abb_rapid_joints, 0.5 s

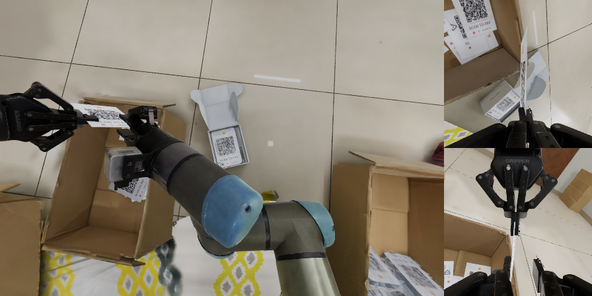R joints 94 -74 102 -169 -44 -241, 645 159 359, 49 75 -44, 84 -28 47, 30. L joints 94 -74 79 -109 -127 117, 656 236 361, 24 -58 -78, 83 -29 47, 2. Camera 548 -55 711, 14 1 -99, 2 -100 -1
T_ROB_R: MoveAbsJ [93.8,-74.1,102.3,-169.1,-44.0,-241.3], vmax, fine, tool0;
T_ROB_R: g_MoveTo 29.6;
T_ROB_L: MoveAbsJ [94.1,-74.0,79.2,-109.4,-126.5,117.0], vmax, fine, tool0;
T_ROB_L: g_MoveTo 1.6;

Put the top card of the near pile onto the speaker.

T_ROB_L: MoveAbsJ [93.5,-72.4,76.7,-107.4,-126.8,116.0], vmax, fine, tool0;
T_ROB_L: g_MoveTo 0.0;
